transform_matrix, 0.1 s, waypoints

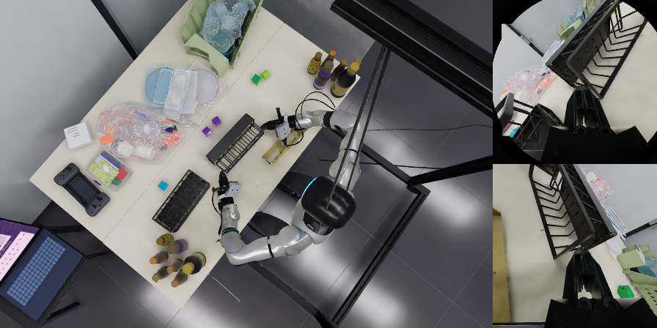R 336 -151 51, 69 64 -34, 67 -39 63, 0. L 347 96 43, 75 -63 -23, -63 -54 -56, 0. Camera 157 174 1410, 10 -12 -99, -78 -62 0
right matrix: -0.270 0.669 0.693 0.336 0.663 -0.393 0.638 -0.151 0.698 0.632 -0.337 0.051; gripper: 0.000
left matrix: -0.228 -0.626 0.746 0.347 -0.564 -0.540 -0.625 0.096 0.794 -0.563 -0.230 0.043; gripper: 0.000

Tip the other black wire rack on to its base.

right matrix: -0.295 0.681 0.670 0.331 0.643 -0.377 0.667 -0.130 0.706 0.628 -0.327 0.053
left matrix: -0.248 -0.643 0.724 0.343 -0.542 -0.528 -0.654 0.075 0.803 -0.555 -0.218 0.048
